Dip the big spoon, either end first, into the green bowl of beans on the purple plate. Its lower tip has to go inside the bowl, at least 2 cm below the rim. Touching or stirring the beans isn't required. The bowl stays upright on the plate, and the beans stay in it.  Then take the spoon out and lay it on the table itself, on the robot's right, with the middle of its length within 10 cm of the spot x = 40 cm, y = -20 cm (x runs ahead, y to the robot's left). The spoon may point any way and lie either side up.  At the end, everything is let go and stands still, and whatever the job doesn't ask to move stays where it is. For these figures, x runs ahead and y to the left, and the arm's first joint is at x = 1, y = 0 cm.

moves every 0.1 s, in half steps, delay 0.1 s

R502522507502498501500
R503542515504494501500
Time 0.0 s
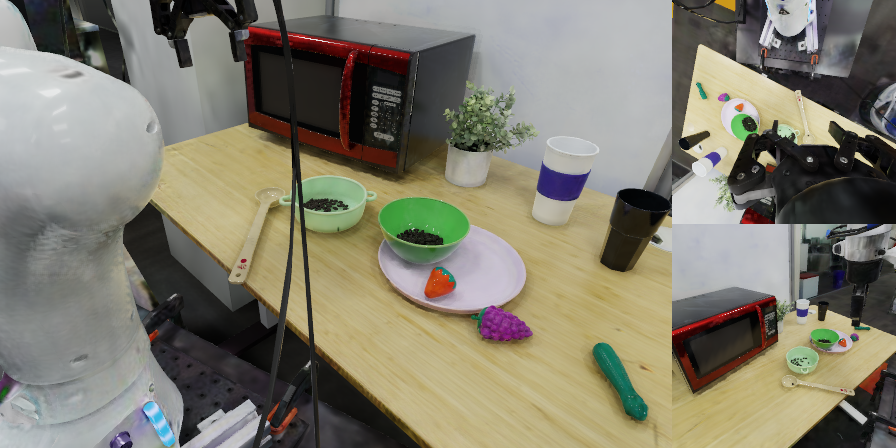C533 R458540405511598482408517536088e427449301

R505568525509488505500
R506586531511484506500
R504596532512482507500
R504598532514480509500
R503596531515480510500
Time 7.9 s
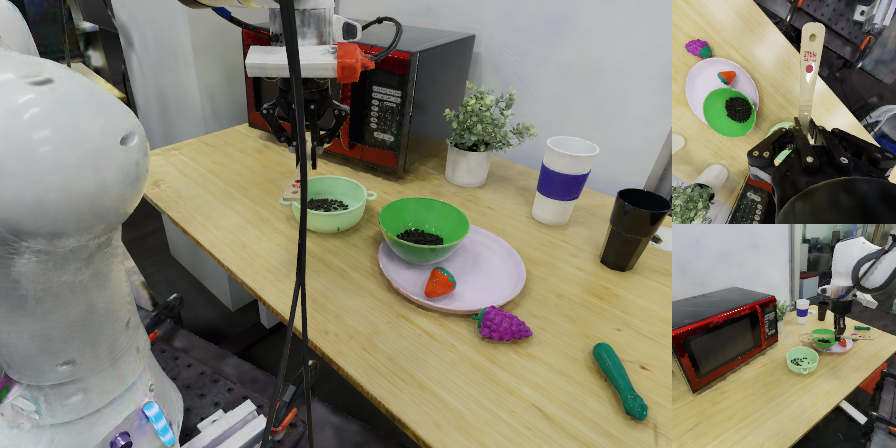C533 R488577408500600493400501507020e442446324

R497506497
R498504499
R497504500
hold
hold
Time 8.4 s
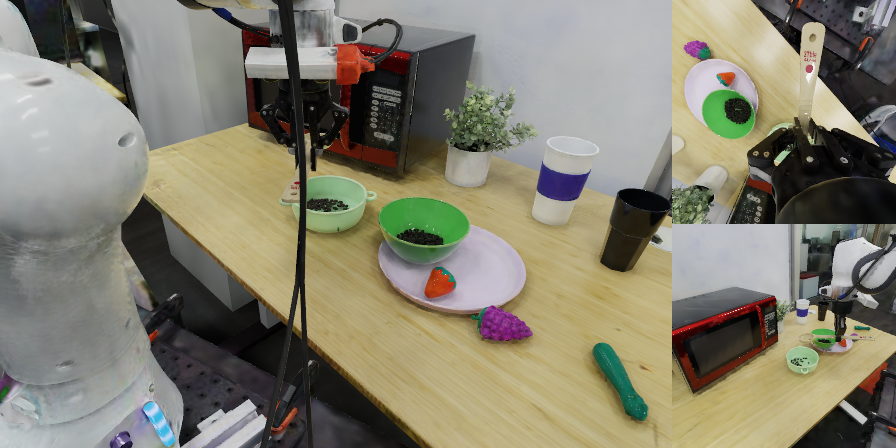C533 R488578407499600492400500507020e442446324

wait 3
R508500499
R515500494
R538500479496500499490
R559500466493500499490
R578500453487498500490
R590500445482496500490
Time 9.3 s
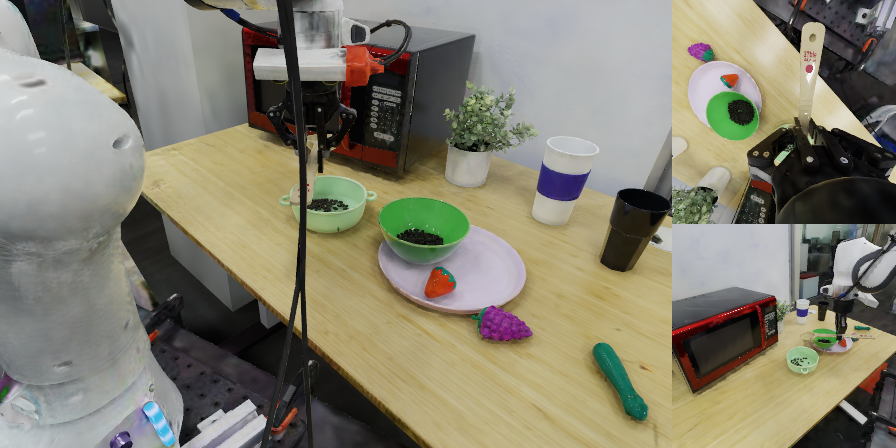C533 R492578405500600492400500507020e442446324

R593500445476496501490
R596500450475496502490
R596502453473496501490
R597504456473496501490
R599504453473496501490
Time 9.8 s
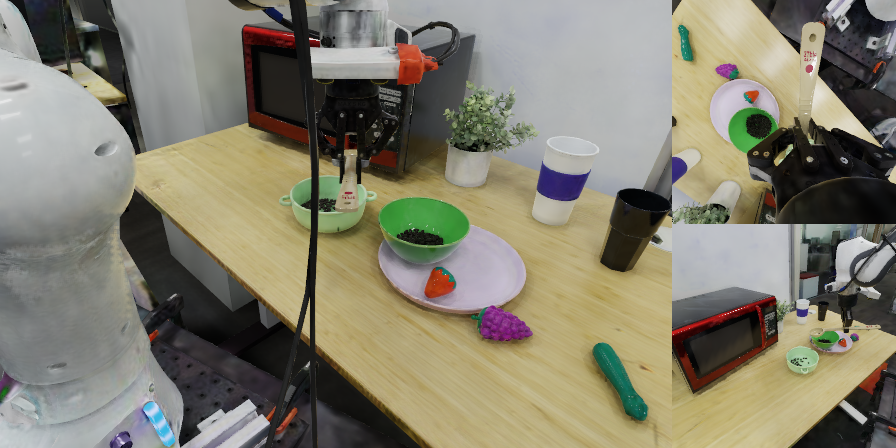C533 R507577394500598482400501505020e446446326

R601504451473496501490
R599504453473496501490
R602510452472496503490
R602516452472496503490
R602520455473496501490
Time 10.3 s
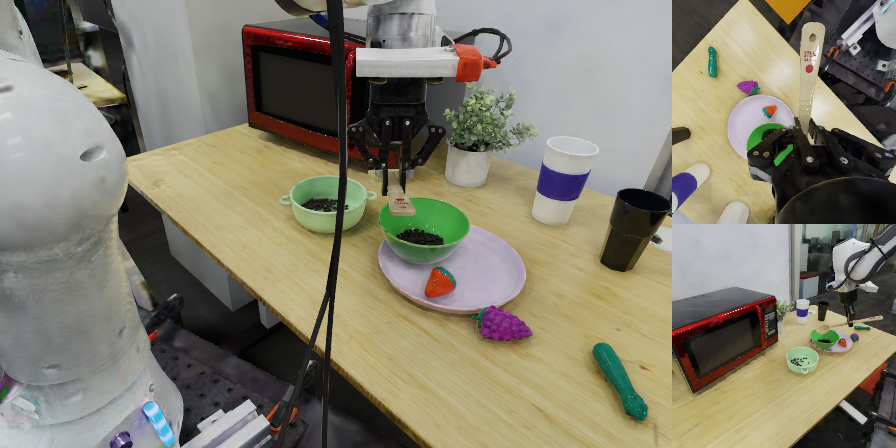C533 R522577385500596471400501503020e453447332

R597536461473496501490
R590546470473496501490
R568542481476498501490
R552548494479498501490
R538546501482498500490
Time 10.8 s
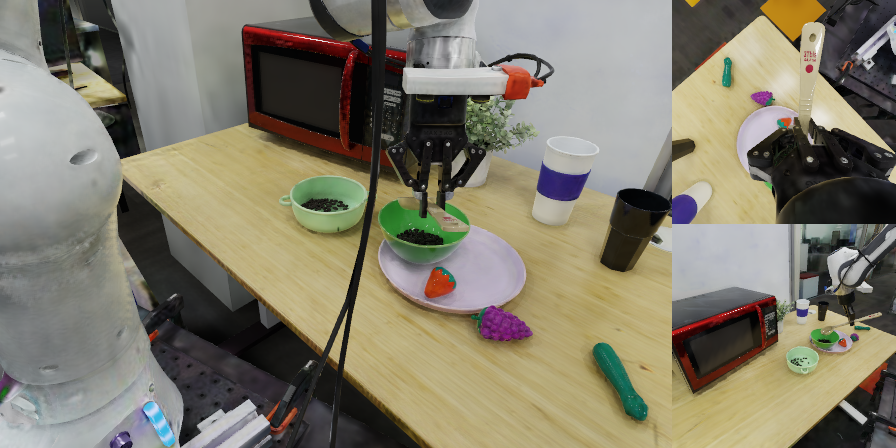C533 R533582379499592461400500501020e462451339

R531544503483500499490
R527540505484500497490
R525528505488500495490
R523524506489502494490
R520520507491502492490
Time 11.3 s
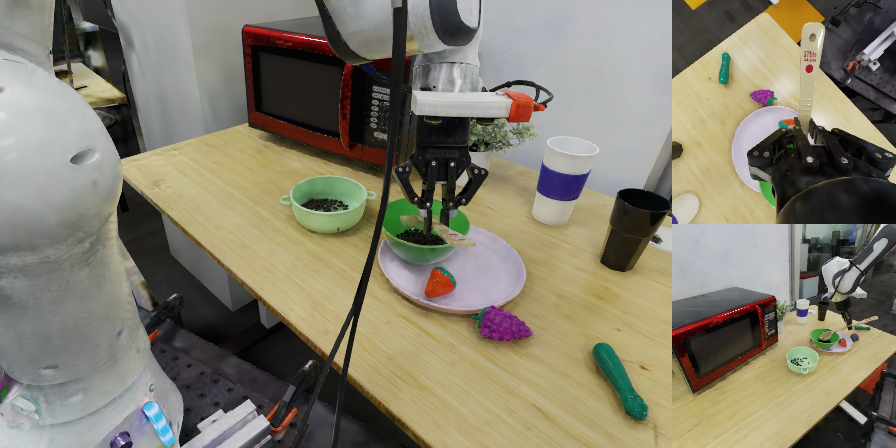C533 R536590380497590457400497499020e469455345

R519520508492502494490
R519522508492502494490
R521526509494502492490
R521526509494502492490
R519520508494502492490
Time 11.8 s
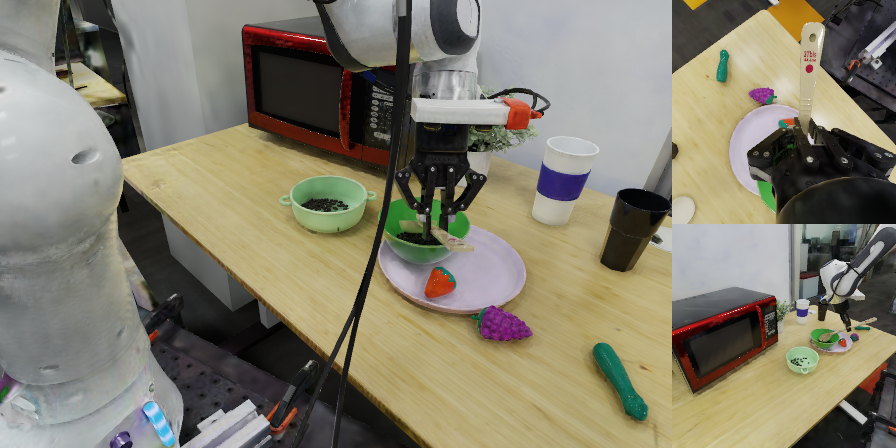C533 R536593381497590456400497499020e470456347

R519514505494502492490
R519510505494502492490
R520506504494502492490
R520506504494502492490
R520506504494502492490
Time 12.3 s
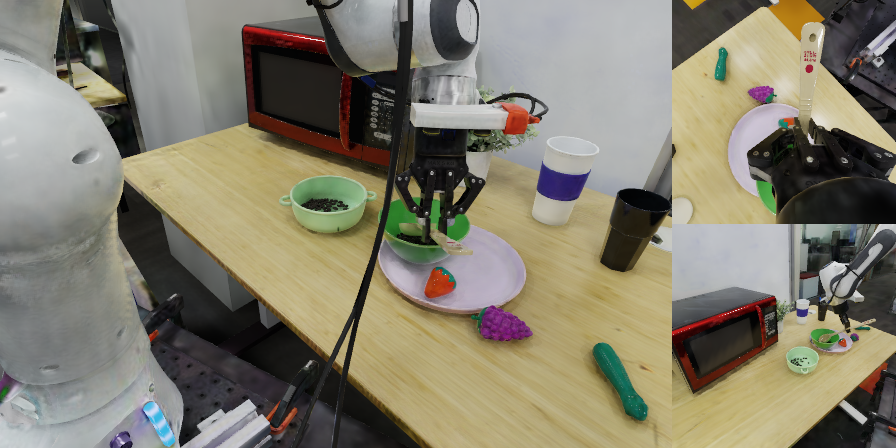C533 R536594381497590456400497500020e471457348

R516506503494502495490
R510506501495502496490
R507504498
R504500495
R501496496
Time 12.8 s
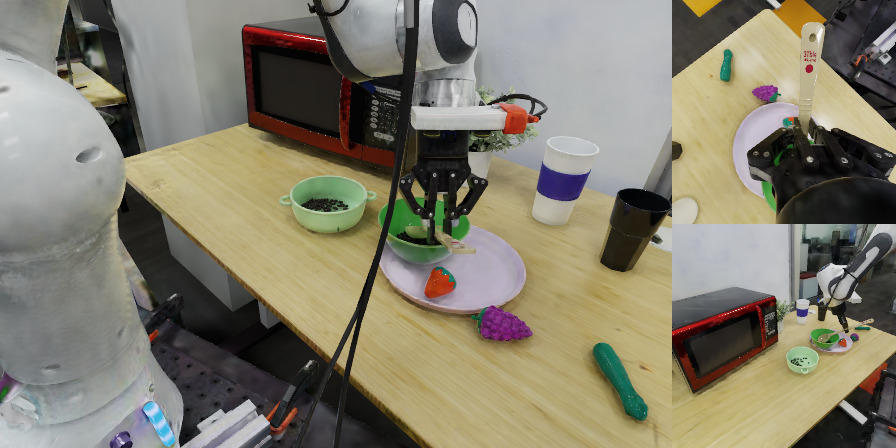C533 R539596382500589454400500500020e472458350

R499494494
R497494495
R495494496
R496494499
R496496499
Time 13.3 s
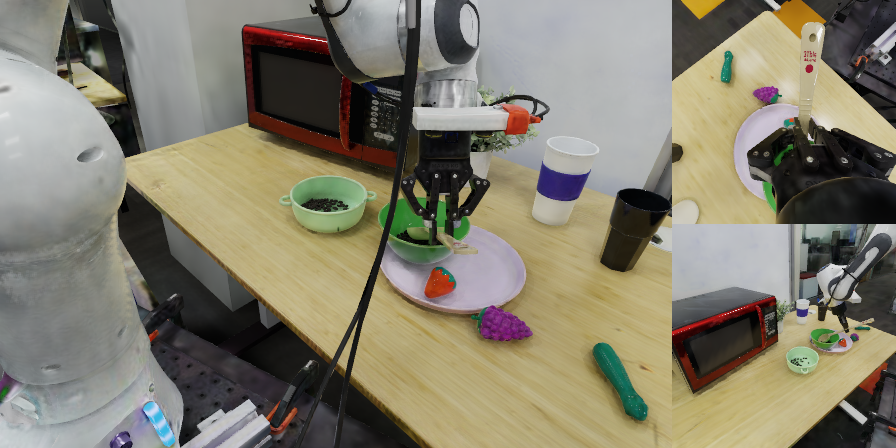C533 R539596382500588453400500501020e473458350

R497496500
R498496499
R498496499
R498488496
R498482493
R497456487509492502490
R497432479516484506490
R487420463526474509490
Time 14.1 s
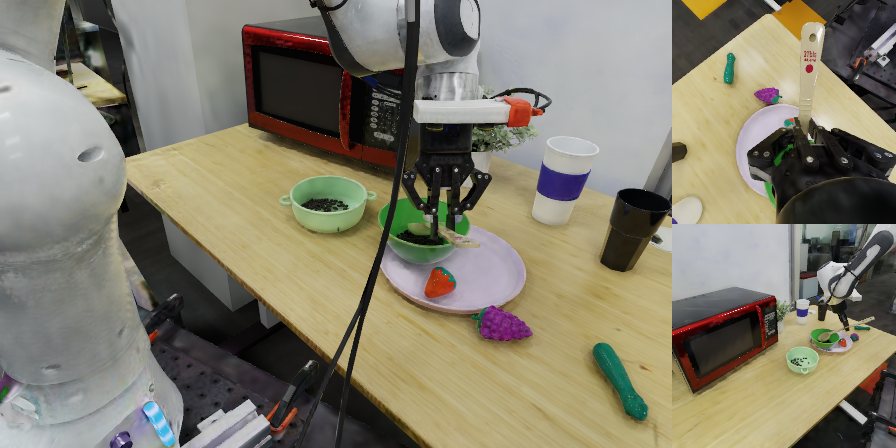C533 R539594382500588453400501501020e472457349

R474418450535468511490
R455458442542466512490
R440500437545464511490
R431540440544464510490
R428564446544464510490
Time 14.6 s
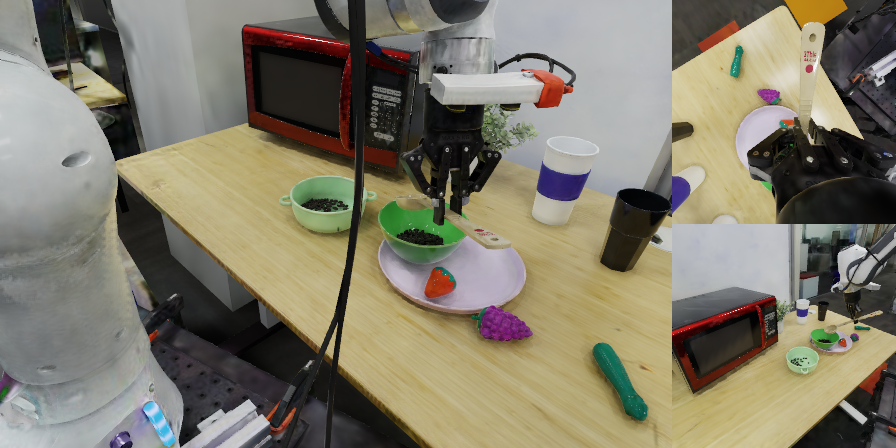C533 R537583373502596471402496480020e460449334

R433574455544464510490
R442576460542466509490
R456578466540466508490
R466580469540468505490
R479588478530476502490
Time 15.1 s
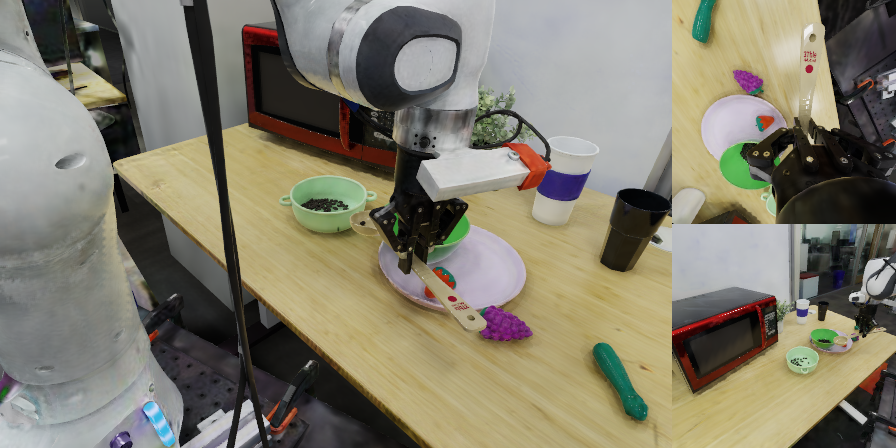C533 R525596366497600496409495459020e456448328

R491598482517484498490
R500604487507488495490
R506602489501492496490
R510600491497494495490
R516578493495496496490
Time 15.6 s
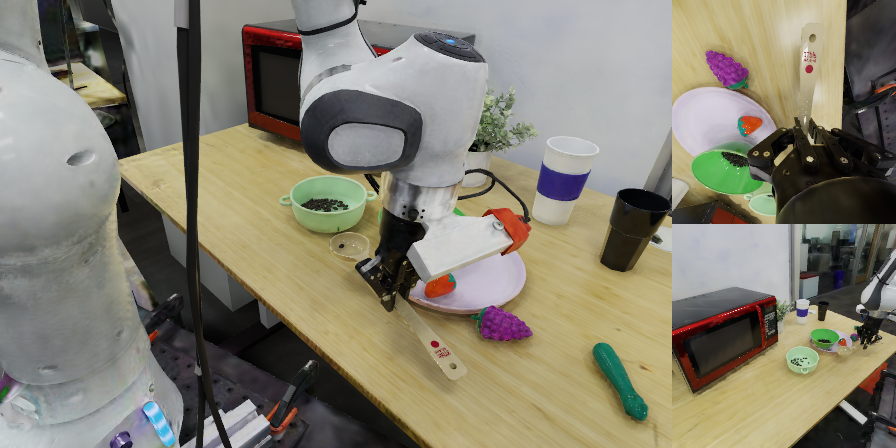C533 R520611364495600508413499451020e465451336

R522560492
R524542494
R524530494
R521522494499500494533
R519520493499500494533
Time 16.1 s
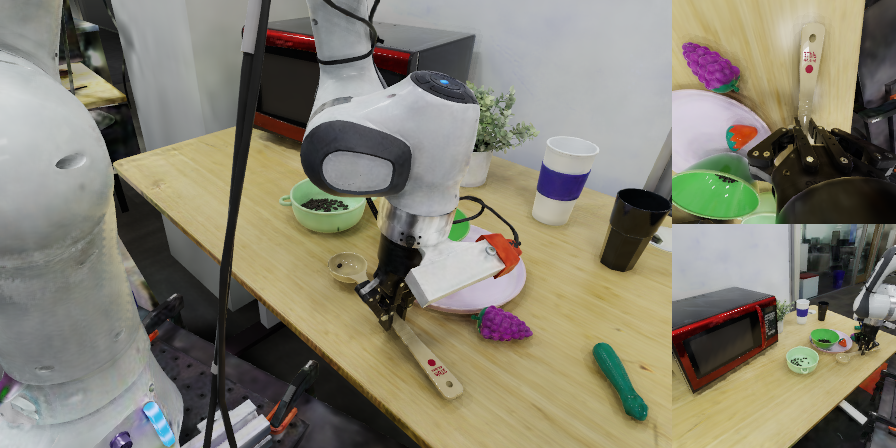C533 R521619364494600506414498450020e472456344

R516516493499502494532
R515514492501502496523
R513506490501500496513
R515500489
R516472487
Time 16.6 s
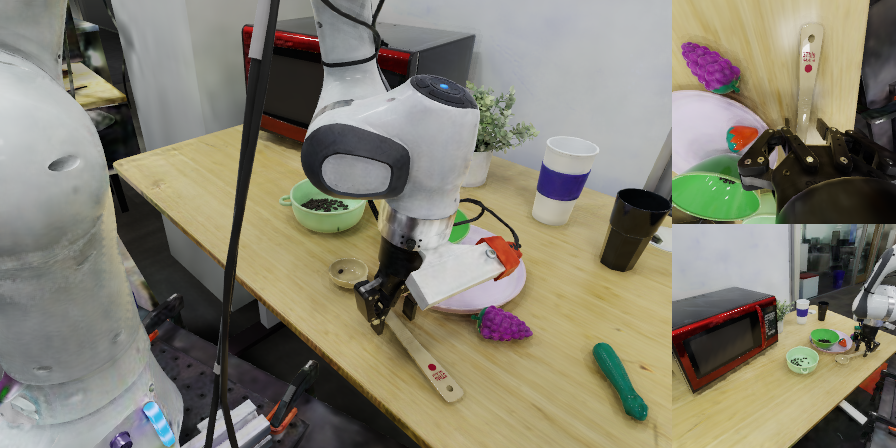C533 R521620364494600507413499450053e473456344

R516444487
R514404486500502497522
R504372485501504498522
R495364488503506497533
R487368487504506498522
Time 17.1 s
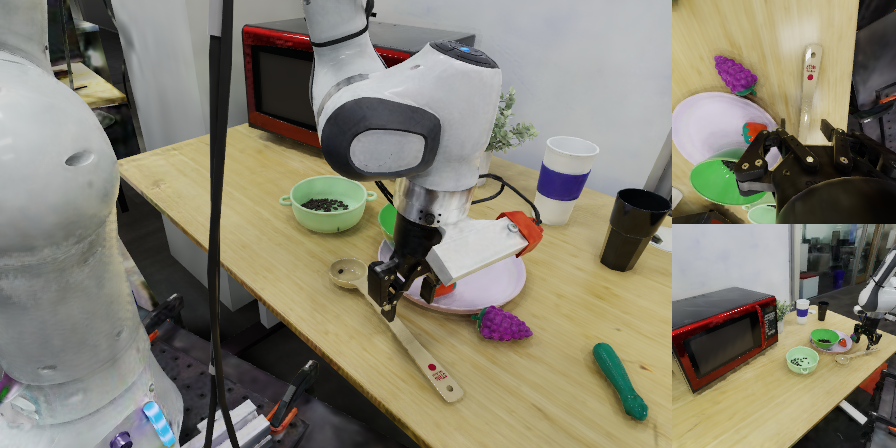C533 R525609363495600504415498448070e466452337

R483408489504506498513
R485446490504504498500
R489480488
R493498486
R497504485
